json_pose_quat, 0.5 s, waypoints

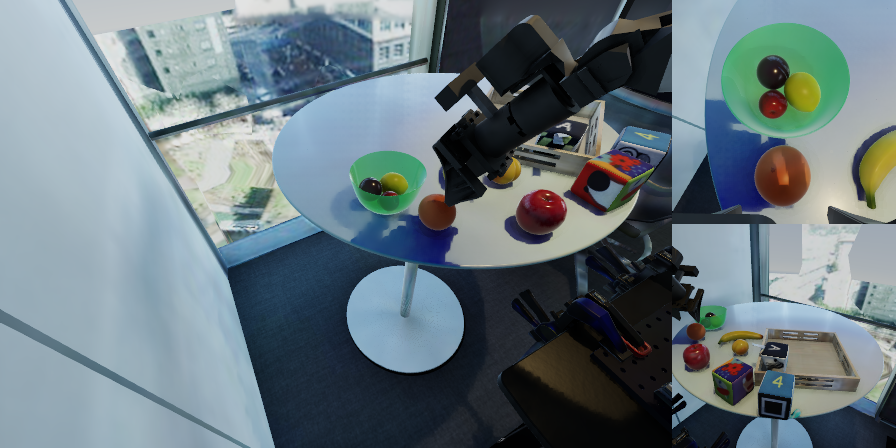R 426 208 106, 54 27 -80, 44 -90 0, 74. Camera 143 546 447, 66 -24 -71, -42 -90 -8
{"arm": {"position": [0.426, 0.208, 0.106], "rotation": [0.073, -0.923, -0.215, -0.310], "gripper": 0.074}}

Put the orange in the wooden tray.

{"arm": {"position": [0.448, 0.220, 0.047], "rotation": [0.070, -0.926, -0.215, -0.304]}}
